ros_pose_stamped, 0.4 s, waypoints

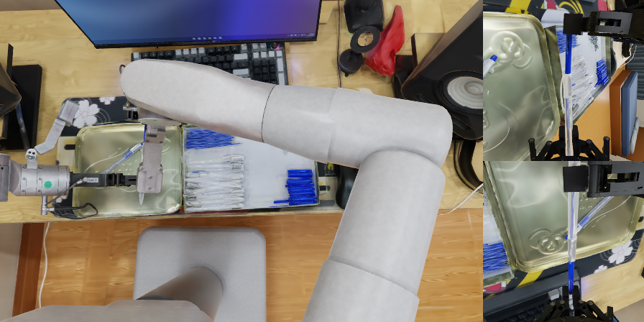R 418 37 105, 19 36 -91, 0 93 36, 5. L 290 50 87, 7 -82 -56, -10 -57 82, 8. Camera 164 -166 768, 23 0 -97, -2 -100 -1
right_pose: {position: {x: 0.4184, y: 0.0367, z: 0.1048}, orientation: {x: 0.016, y: 0.978, z: 0.183, w: 0.096}}
right_gripper: {position: 0.0047}
left_pose: {position: {x: 0.2896, y: 0.0500, z: 0.0870}, orientation: {x: 0.883, y: -0.026, z: 0.052, w: 0.465}}
left_gripper: {position: 0.0084}

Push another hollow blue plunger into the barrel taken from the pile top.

right_pose: {position: {x: 0.4129, y: 0.0414, z: 0.1047}, orientation: {x: 0.009, y: 0.984, z: 0.154, w: 0.089}}
right_gripper: {position: 0.0000}
left_pose: {position: {x: 0.2915, y: 0.0505, z: 0.0870}, orientation: {x: 0.883, y: -0.025, z: 0.055, w: 0.465}}
left_gripper: {position: 0.0000}
